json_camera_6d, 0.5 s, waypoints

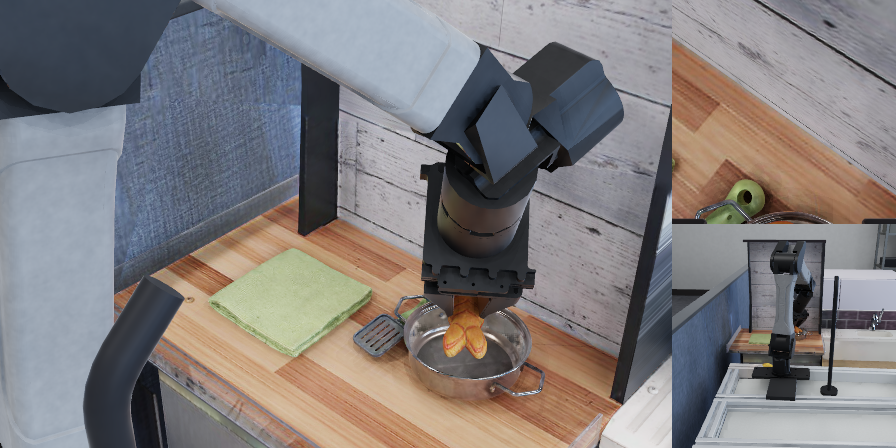R 102 68 743, 5 33 94, 99 7 -8, 18. Camera 515, 0 -83 -55
{"arm": {"position": [0.102, 0.068, 0.743], "rotation": [0.095, -0.942, 0.320, 0.994, 0.073, -0.082], "gripper": 0.018}}

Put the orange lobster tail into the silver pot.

{"arm": {"position": [0.103, 0.088, 0.751], "rotation": [0.122, -0.934, 0.337, 0.990, 0.090, -0.108], "gripper": 0.000}}
